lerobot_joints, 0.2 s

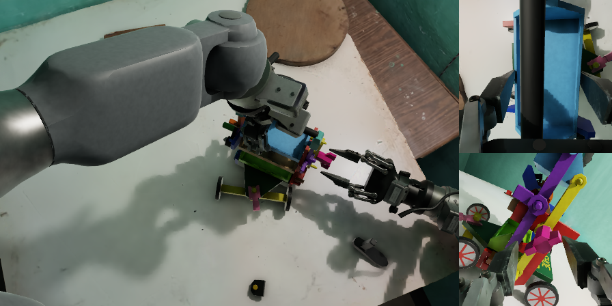R joints -28 31 -39 91 15 41 -8, 459 -45 119, 34 94 -5, 75 -24 62, 48. L joints 112 61 -72 -98 -55 8 46, 484 73 200, 7 -31 -95, -90 39 -19, 65. Camera 183 140 922, 33 2 -94, 6 -100 0
{"right_j1.pos": -28.1, "right_j2.pos": 31.2, "right_j3.pos": -38.7, "right_j4.pos": 91.1, "right_j5.pos": 14.6, "right_j6.pos": 41.0, "right_j7.pos": -8.4, "right_grip.pos": 55, "left_j1.pos": 112.5, "left_j2.pos": 61.4, "left_j3.pos": -72.0, "left_j4.pos": -97.6, "left_j5.pos": -54.6, "left_j6.pos": 7.6, "left_j7.pos": 46.3, "left_grip.pos": 74}

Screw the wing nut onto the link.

{"right_j1.pos": -32.9, "right_j2.pos": 32.6, "right_j3.pos": -31.8, "right_j4.pos": 90.8, "right_j5.pos": -21.6, "right_j6.pos": 40.8, "right_j7.pos": 12.4, "right_grip.pos": 56, "left_j1.pos": 112.5, "left_j2.pos": 61.4, "left_j3.pos": -72.0, "left_j4.pos": -97.6, "left_j5.pos": -54.6, "left_j6.pos": 7.6, "left_j7.pos": 46.3, "left_grip.pos": 27}
